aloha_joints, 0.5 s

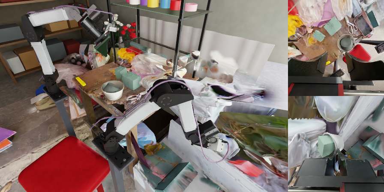R joints -39 137 65 20 -23 43, 417 -531 131, 69 -5 -73, -70 -30 -64, 6. L joints -40 90 99 -62 -2 -2, 287 75 502, 49 -37 -79, -61 -79 -1, 63. Camera -214 -718 881, 57 55 -61, 70 -72 0
[-0.704, 1.567, 1.724, -1.074, -0.036, -0.030, 0.72, -0.678, 2.391, 1.141, 0.348, -0.396, 0.749, 0.07]

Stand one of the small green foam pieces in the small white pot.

[-0.704, 1.567, 1.724, -1.074, -0.036, -0.030, 0.71, -0.622, 2.540, 1.337, 0.404, -0.382, 0.814, 0.00]
